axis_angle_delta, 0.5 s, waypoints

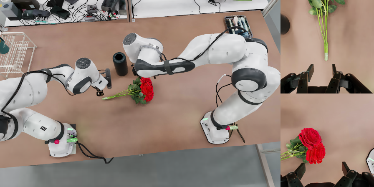R 254 -84 255, -7 -26 -96, -23 -94 27, 88. L 238 224 157, 2 -4 -100, -100 -7 -1, 50. Camera -230 -14 1198, 38 -1 -93, -8 -100 -2

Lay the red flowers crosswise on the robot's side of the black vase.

right position: 0.1 0.3 0.1; rotation: 0.58 0.64 -0.51 0.2
left position: 0.1 -0.2 -0.2; rotation: -0.03 1.00 0.08 0.3; gripper: 5.0
